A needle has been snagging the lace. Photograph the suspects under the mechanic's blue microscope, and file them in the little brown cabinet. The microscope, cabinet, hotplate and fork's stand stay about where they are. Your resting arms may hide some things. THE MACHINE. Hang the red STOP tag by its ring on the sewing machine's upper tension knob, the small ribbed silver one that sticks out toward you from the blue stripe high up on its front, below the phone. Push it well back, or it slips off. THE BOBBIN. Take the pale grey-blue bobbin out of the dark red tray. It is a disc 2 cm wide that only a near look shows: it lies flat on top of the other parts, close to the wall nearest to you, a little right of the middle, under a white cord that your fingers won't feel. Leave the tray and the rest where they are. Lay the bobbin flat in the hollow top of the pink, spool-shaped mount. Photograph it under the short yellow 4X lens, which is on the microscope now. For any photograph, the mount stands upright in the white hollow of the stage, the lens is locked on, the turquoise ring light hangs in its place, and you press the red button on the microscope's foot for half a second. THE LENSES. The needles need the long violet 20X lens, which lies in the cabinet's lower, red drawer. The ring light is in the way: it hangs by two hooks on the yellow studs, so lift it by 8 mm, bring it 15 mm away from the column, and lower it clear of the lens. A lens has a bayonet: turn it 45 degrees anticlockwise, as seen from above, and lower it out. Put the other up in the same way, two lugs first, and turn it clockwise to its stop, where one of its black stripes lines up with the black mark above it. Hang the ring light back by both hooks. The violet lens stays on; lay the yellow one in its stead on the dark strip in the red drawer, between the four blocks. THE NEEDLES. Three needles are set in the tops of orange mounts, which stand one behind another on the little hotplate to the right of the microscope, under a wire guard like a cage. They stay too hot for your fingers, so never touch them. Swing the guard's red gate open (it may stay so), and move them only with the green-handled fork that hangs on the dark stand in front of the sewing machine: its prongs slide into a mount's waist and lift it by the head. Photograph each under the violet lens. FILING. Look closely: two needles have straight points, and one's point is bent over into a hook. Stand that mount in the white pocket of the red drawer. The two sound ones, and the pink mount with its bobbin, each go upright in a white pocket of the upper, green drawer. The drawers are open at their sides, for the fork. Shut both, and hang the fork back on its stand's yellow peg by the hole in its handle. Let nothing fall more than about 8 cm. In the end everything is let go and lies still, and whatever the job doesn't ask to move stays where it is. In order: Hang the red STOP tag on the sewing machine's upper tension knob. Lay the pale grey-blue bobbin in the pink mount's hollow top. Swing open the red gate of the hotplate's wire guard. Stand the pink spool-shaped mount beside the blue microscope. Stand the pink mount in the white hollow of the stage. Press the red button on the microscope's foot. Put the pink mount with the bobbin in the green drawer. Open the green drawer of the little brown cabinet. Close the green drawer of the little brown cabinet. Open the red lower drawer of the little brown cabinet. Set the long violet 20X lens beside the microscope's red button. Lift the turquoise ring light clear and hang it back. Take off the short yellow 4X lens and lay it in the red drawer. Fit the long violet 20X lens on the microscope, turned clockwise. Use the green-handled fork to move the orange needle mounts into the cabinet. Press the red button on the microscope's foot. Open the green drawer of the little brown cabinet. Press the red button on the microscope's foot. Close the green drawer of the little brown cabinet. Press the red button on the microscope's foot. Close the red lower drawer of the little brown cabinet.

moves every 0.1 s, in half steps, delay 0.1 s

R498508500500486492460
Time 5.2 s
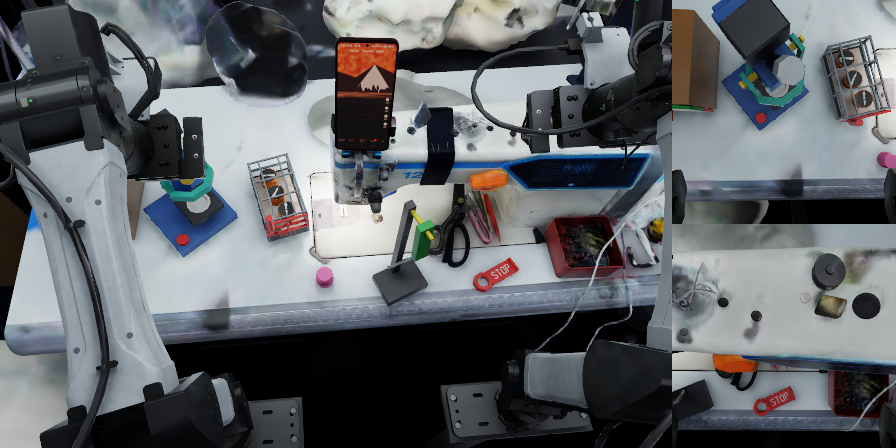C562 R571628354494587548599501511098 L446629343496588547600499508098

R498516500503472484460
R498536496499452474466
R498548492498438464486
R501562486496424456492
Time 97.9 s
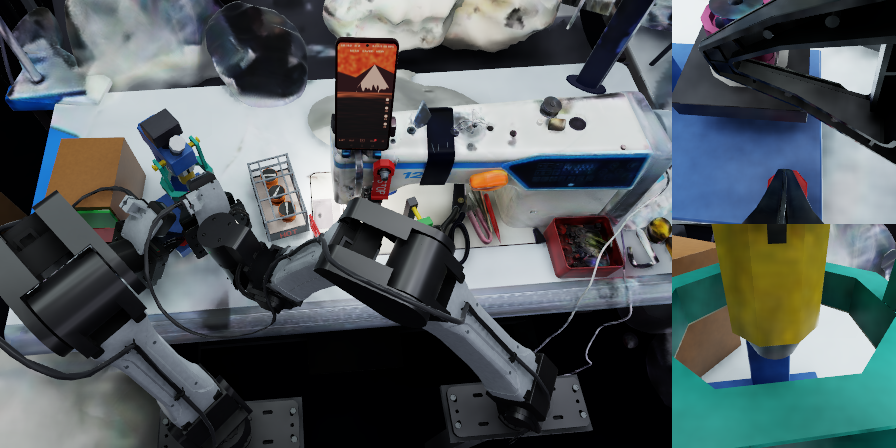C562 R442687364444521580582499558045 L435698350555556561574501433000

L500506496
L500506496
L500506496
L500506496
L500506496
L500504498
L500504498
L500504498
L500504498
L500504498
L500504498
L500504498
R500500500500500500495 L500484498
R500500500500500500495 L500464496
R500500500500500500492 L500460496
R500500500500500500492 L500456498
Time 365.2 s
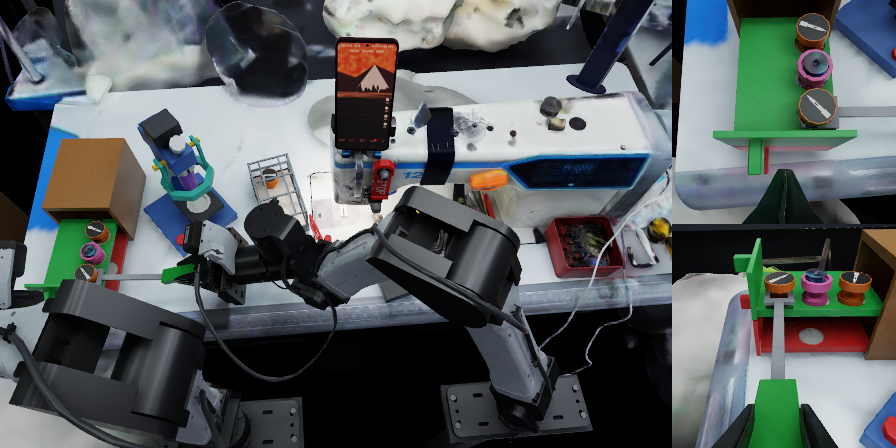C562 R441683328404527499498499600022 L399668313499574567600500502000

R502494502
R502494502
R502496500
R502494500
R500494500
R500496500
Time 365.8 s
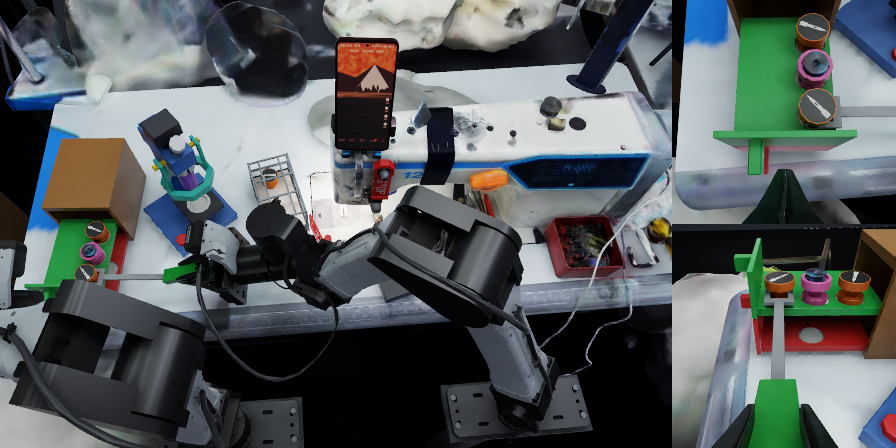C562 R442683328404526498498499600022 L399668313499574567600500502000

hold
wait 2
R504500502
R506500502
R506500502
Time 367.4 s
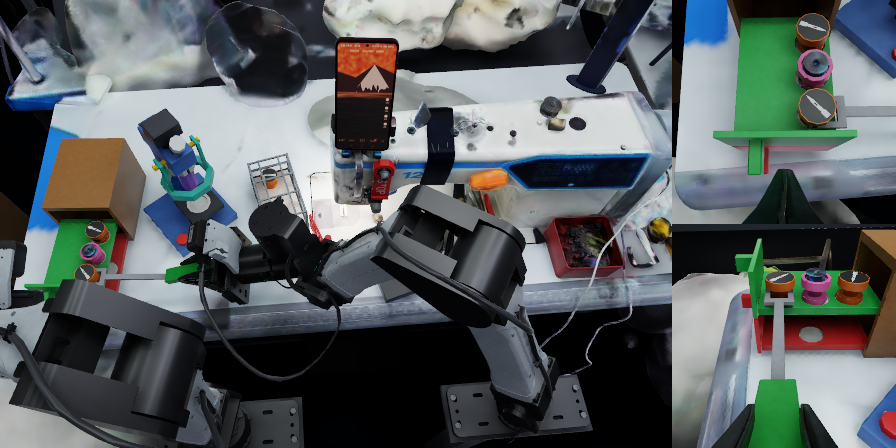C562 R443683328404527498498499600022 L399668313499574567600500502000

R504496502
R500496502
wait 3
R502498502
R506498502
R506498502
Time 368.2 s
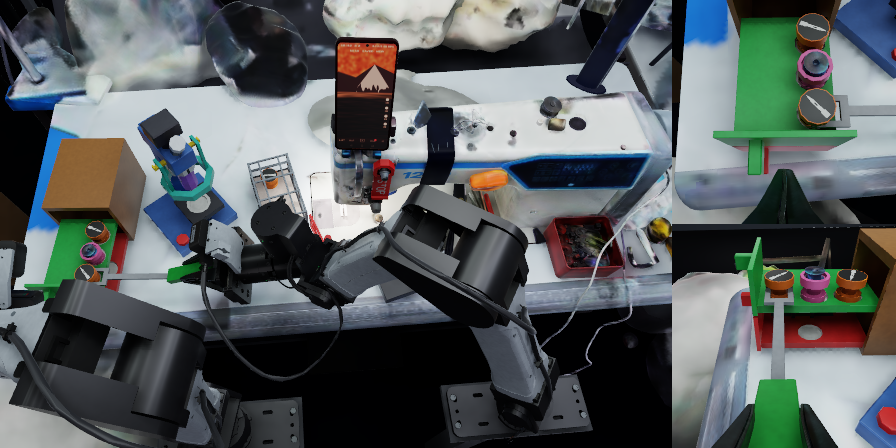C562 R444683328404527499498499600022 L399668313499574567600500502000

R502498500
R500496498
R498496498
hold
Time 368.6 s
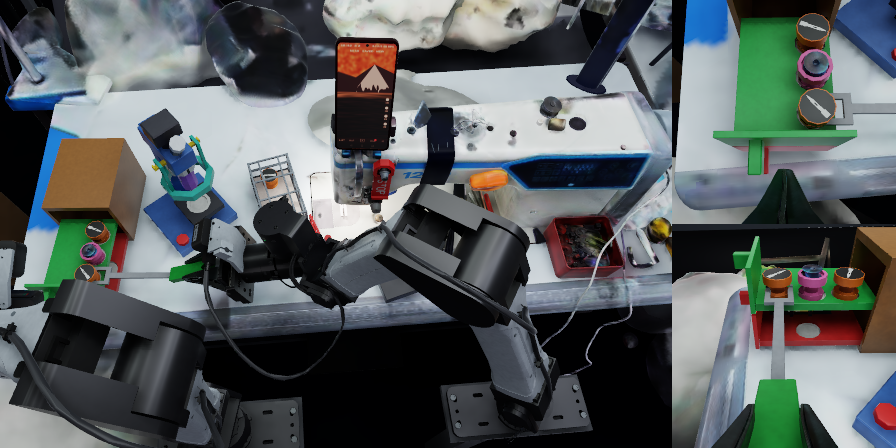C562 R444683329404527499499499600022 L399668313499574567600500502000

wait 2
R502498498
R506498496
R506500496
R504500498
hold
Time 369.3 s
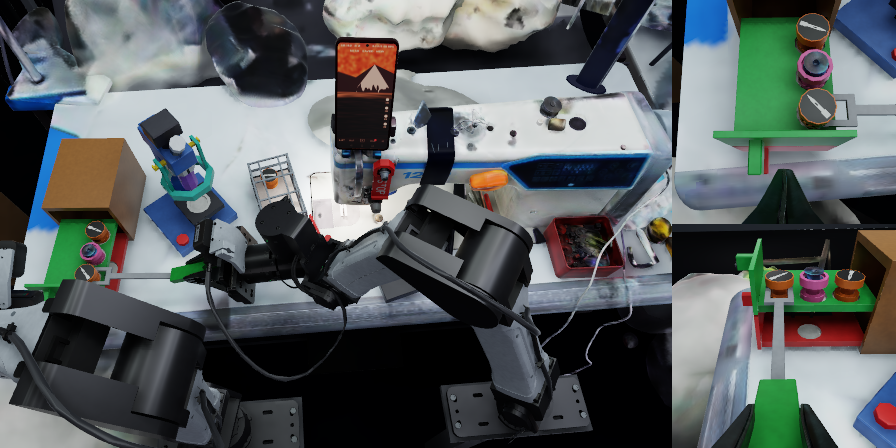C562 R445682328403526499498499600022 L399668313499574567600500502000

hold
R502502500
R502502500
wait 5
R502502502
R504504502
R504504502
hold
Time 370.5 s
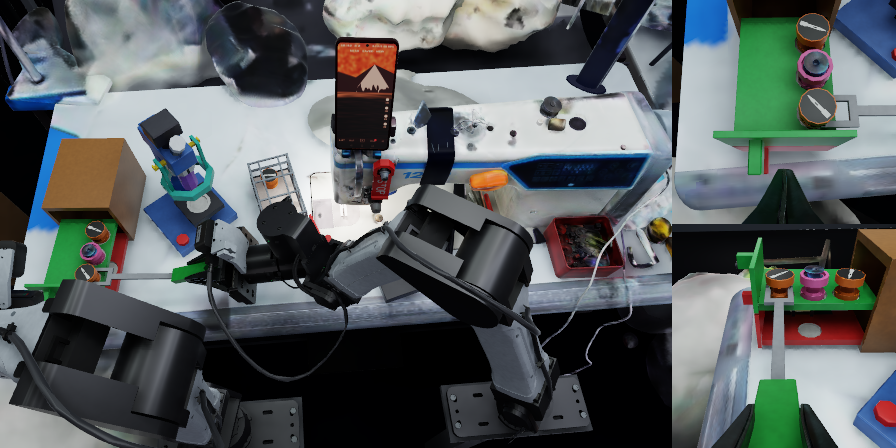C562 R445683328404526499498499600022 L399668313499574567600500502000

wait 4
R502502500
R506502500
R506502500
hold
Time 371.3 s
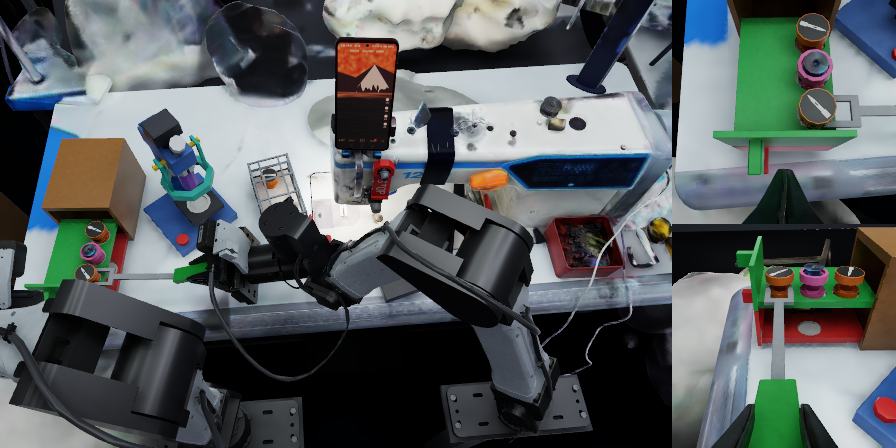C562 R446683328404526498498499600022 L399668313499574567600500502000

hold
hold
R500496500
hold
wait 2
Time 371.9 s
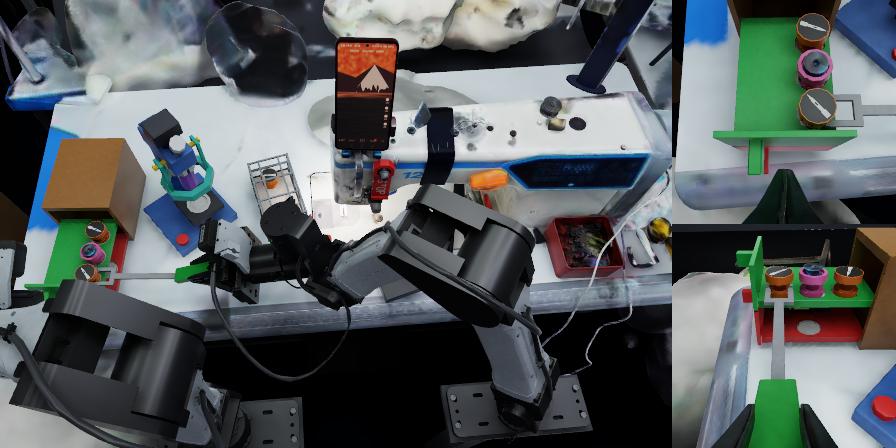C562 R446683328403526498498499600022 L399668313499574567600500502000

hold
hold
R504502500
R506502500
R506500500
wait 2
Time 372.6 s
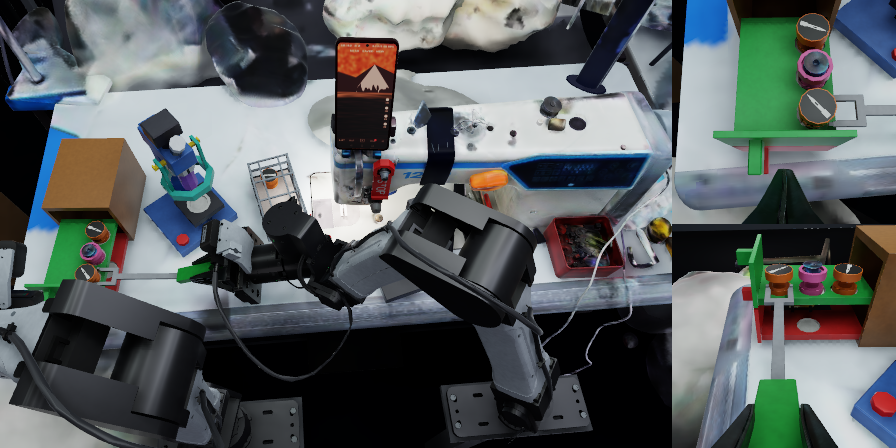C562 R447683328404526499498499600022 L399668313499574567600500502000

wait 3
R504502500
R506502500
R506500500
hold
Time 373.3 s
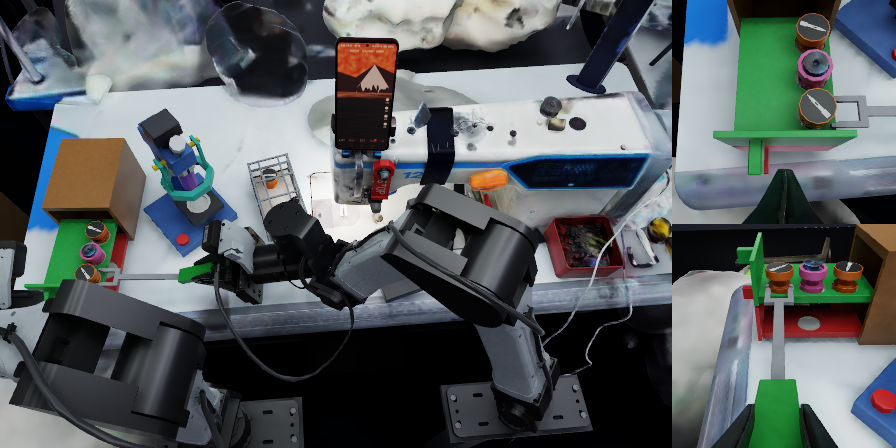C562 R448683328404527498498500600022 L399668313499574567600500502000

R500496500
R498496500
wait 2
R512494505500502500490
R526490507498506500490
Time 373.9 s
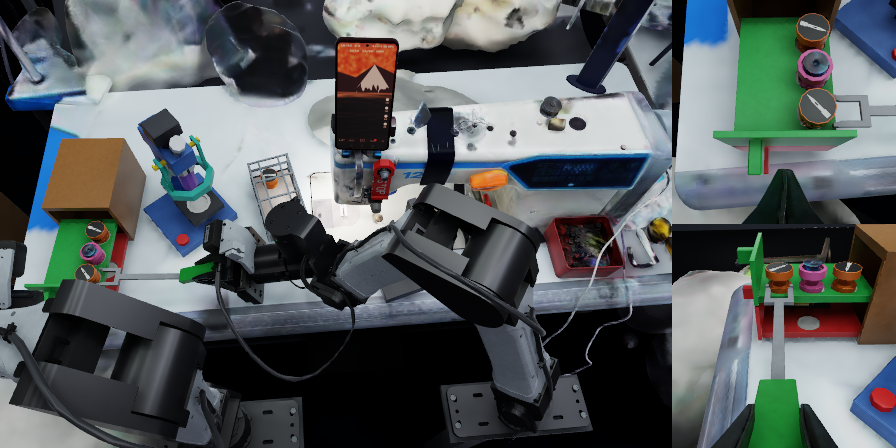C562 R448683328404527498498499600022 L399668313499574567600500502000

R550482510498516500490
R566478511498526500490
R581478514498546500490
R589480520498564498490
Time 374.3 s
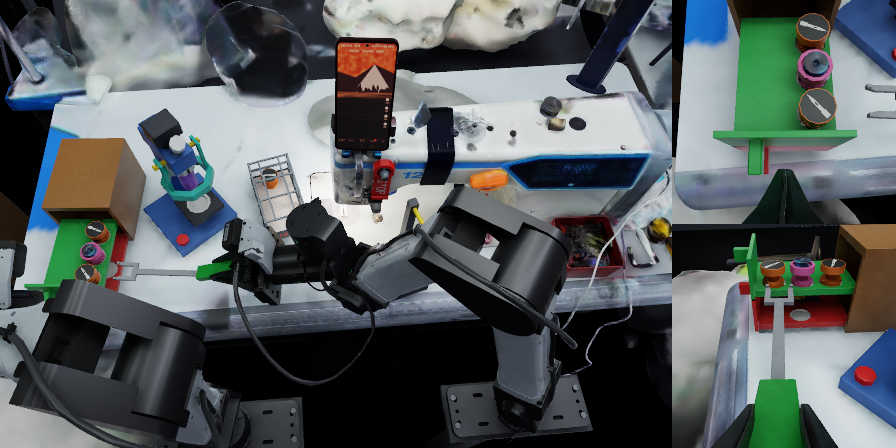C562 R457680328404527505505499600022 L399668313499574567600500502000

R601482519498582498490 L498502504512504505500
R609482513498592500490 L496504508526510509500
R602494507498594502490 L496526496536508510500
R596508511498594502490 L495546486540504508500
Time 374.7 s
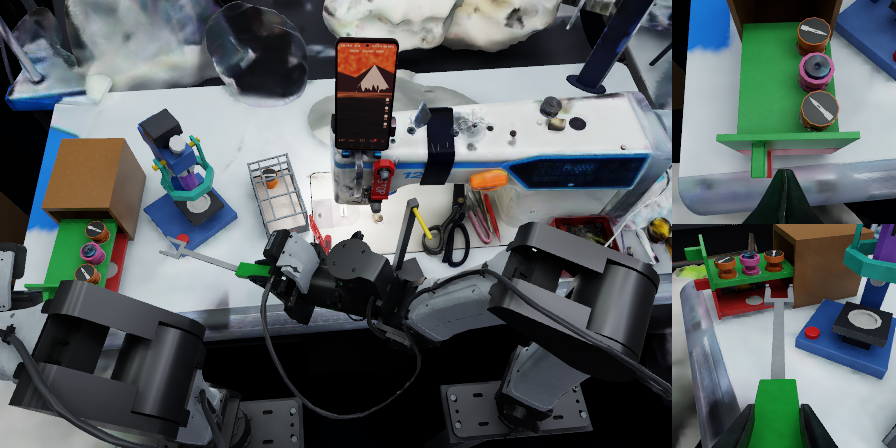C562 R473676325411528536537498593022 L399668313498571570600503501000

R566522503496580502490 L500566494534502502500
R546524492496564504490 L506570510526502499500
R530516495498548504490 L511552523520504499500
R524518501498536502490 L511534523514502497500
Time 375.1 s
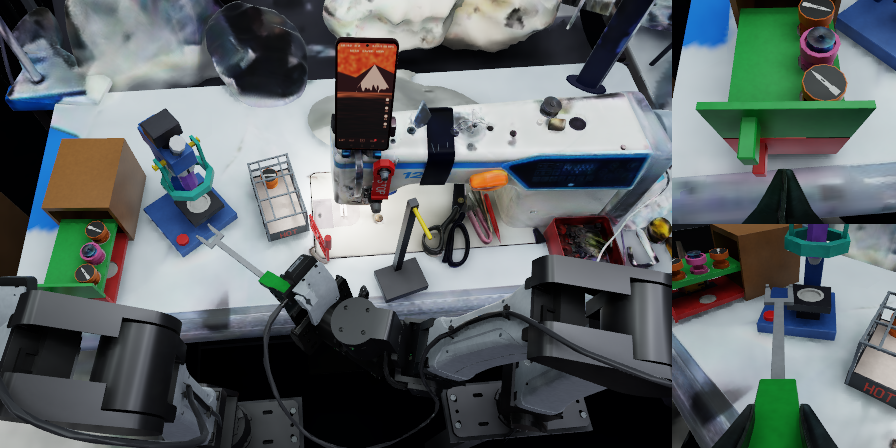C562 R480677320425526560562499578021 L400679310497562579600501502000

R519518511498526500490 L507516518510502498500
R516516511498518498490 L507508514508500496500
R510514506498512498490 L508506510508500494500
R506516502498508496490 L510504508508500492500
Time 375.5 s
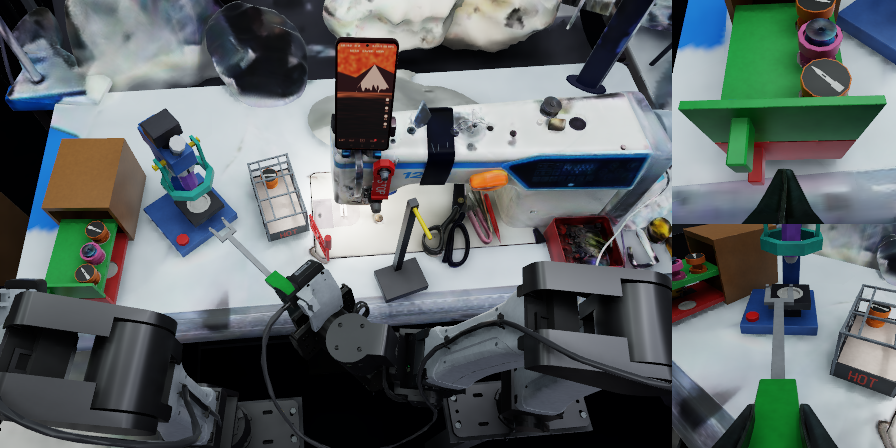C562 R482677321431525568570500571022 L399681312496560580600504502000

R504516502498506496490 L512504509506500492500
R504516500498506496490 L512506509506500492500
R504514500498504496490 L510506506504500492500
R502510500 L506504504504502494500
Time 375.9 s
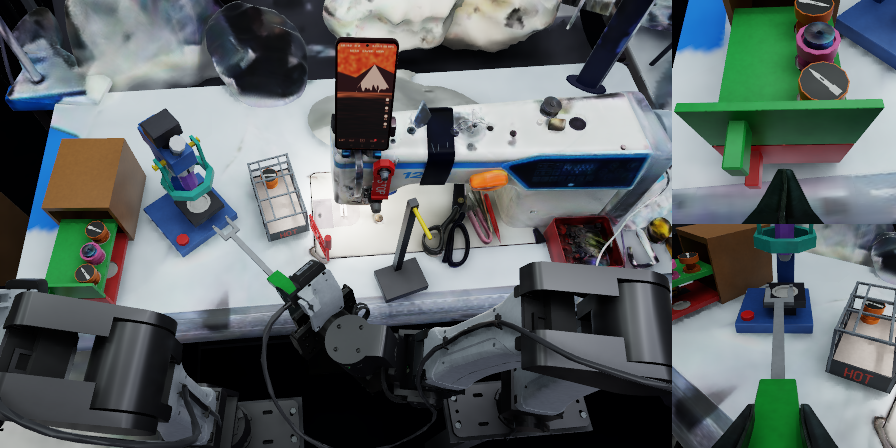C562 R482678321432526569571500570022 L400682312497558581600502502000

R502506502 L504502502
R500506500
hold
hold
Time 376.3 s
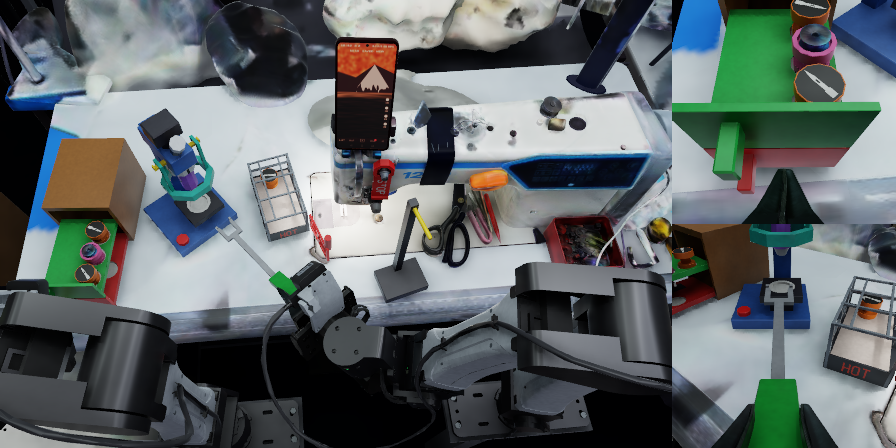C562 R483679321433527569572500569022 L401682313499557582600500502000

hold
hold
hold
L496498500
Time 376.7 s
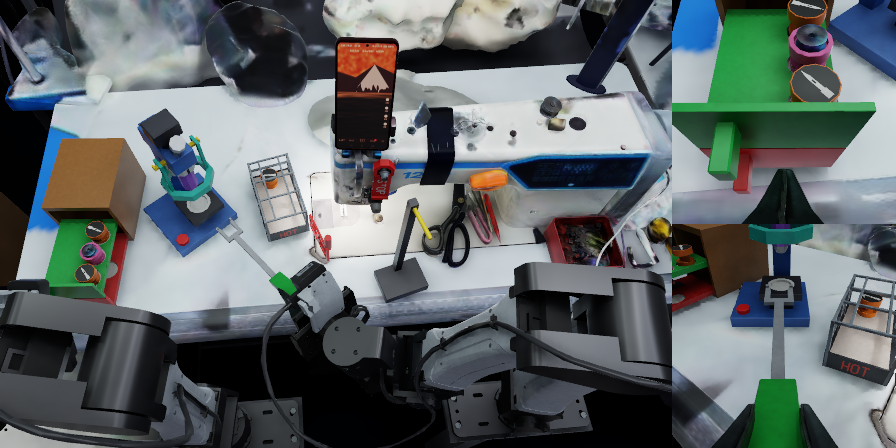C562 R483679321433527569572500569022 L401682313499557582600499502000

L496498500
L496498500
L496498500
L496498500
L483500511498496506500
L473504523498492510500
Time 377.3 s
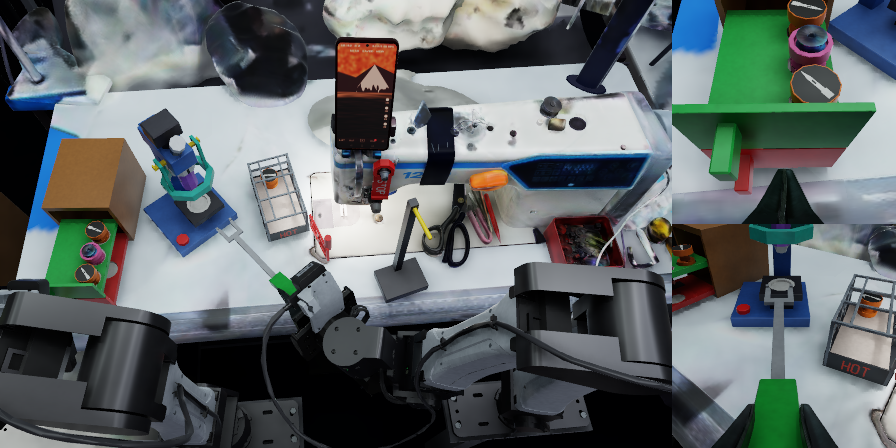C562 R483679321433527569572500569022 L401682313499557582600500501000

L474504541498492510500
L482506549498490506500
L487508553496490502500
L487510555496488500500
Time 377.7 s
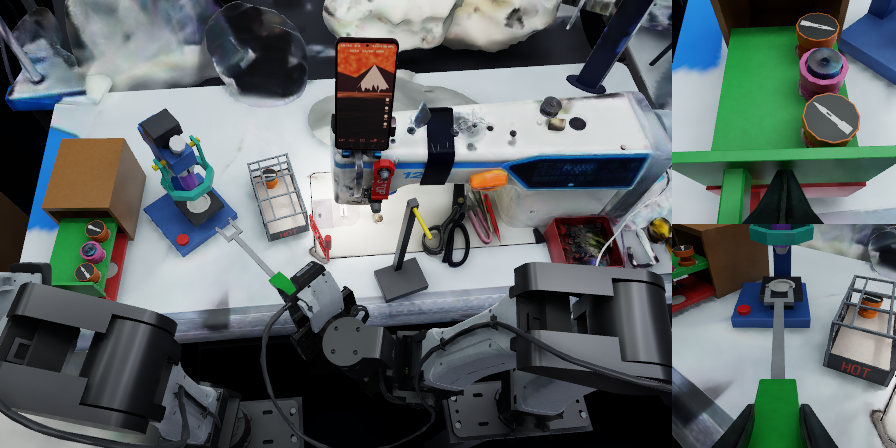C562 R483679321433527569572500569022 L399682320498556583600503500000

L485508557496488500500
L483506557496488500500
L479500557498488502500
L477496559500488504500
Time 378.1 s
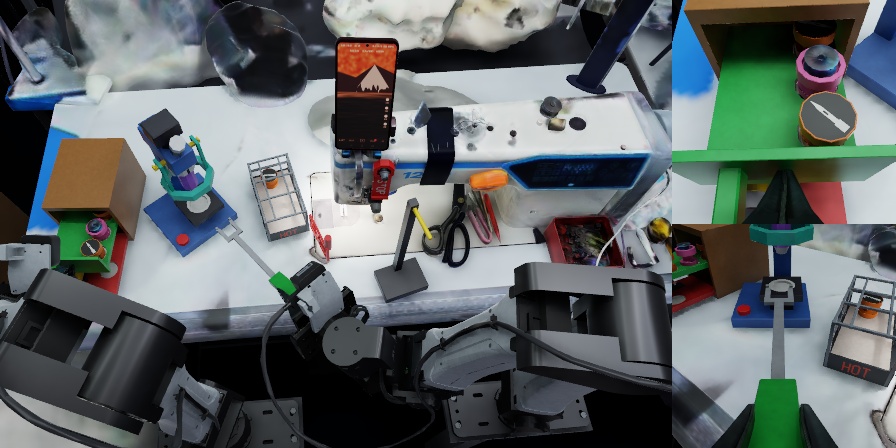C562 R483679321433527569572500569022 L400682330499557582600502500000

L477500561500488502500
L477500561500488502500
L483504561500490500500
L487502559500492500500
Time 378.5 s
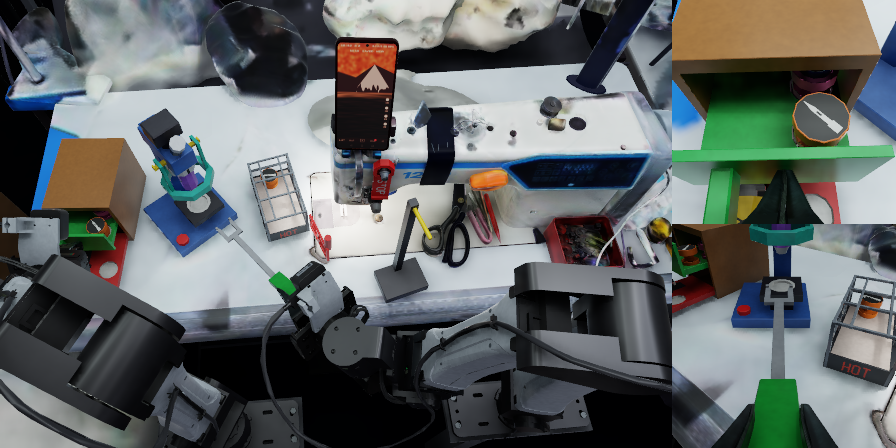C562 R483679321433527569572500569022 L400683340499557582600500500000

L492504552500494500500
L494506544498496502500
L487504527500494504500
L481500515500492504500
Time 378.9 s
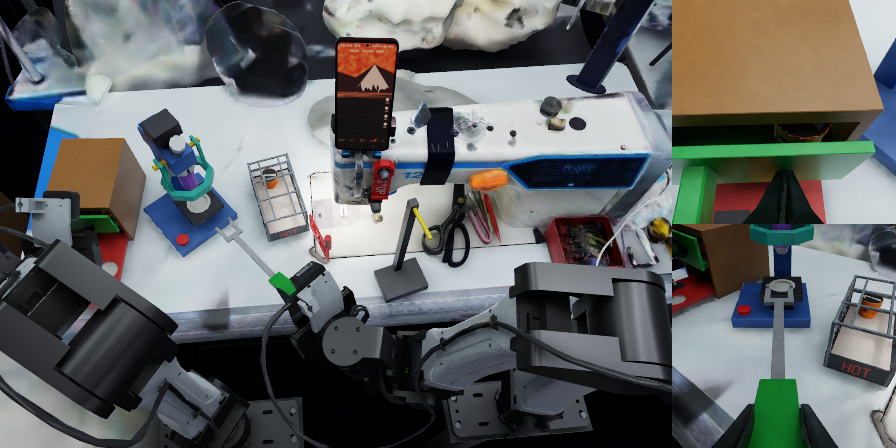C562 R483679321433527569572500569022 L403684348503557582600498498000

L478498507500492506500
L478498505500492506500
L478498505500492506500
L480498505500492506500
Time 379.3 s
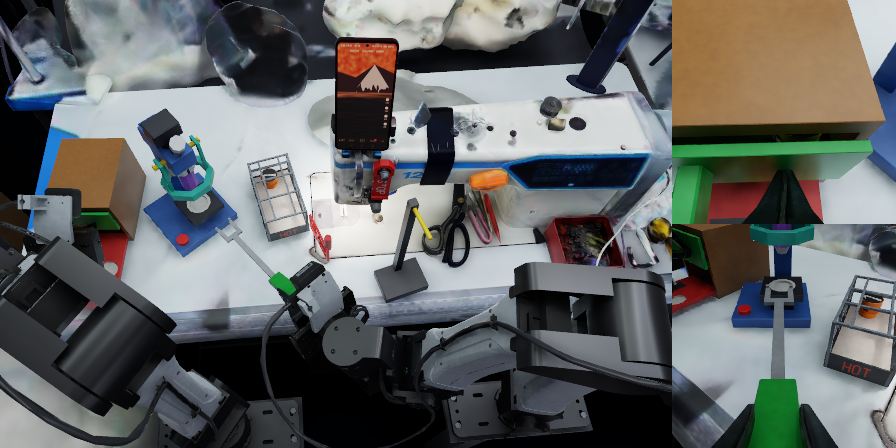C562 R483679321433527569572500569022 L402684349502557582600497499000

L482498505500494506500
L488496503500496506500
L492498504
hold
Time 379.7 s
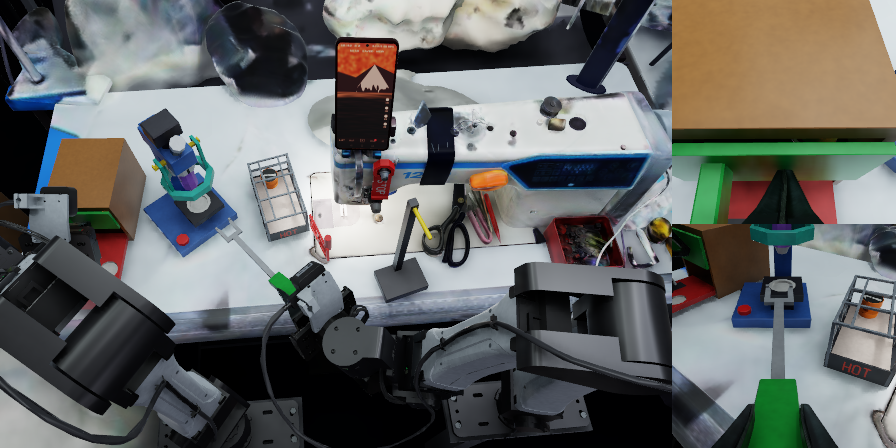C562 R483679321433527569572500569022 L400684349499557582600499502000

hold
hold
hold
R530510505502522498490 L521500475498506496500
R560520509502544494490 L540500450496512490500
